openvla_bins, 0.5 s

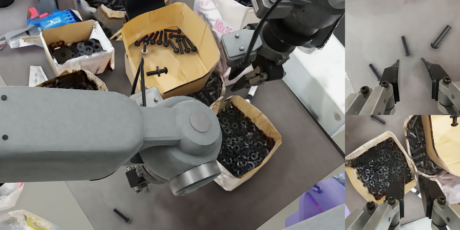R 101 -53 794, -31 38 87, -26 -92 31, 20. L -41 119 837, -16 34 93, 91 -32 27, 26. Camera 860, 10 -41 -90

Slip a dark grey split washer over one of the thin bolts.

149 145 149 129 125 116 56 127 129 131 124 124 110 63
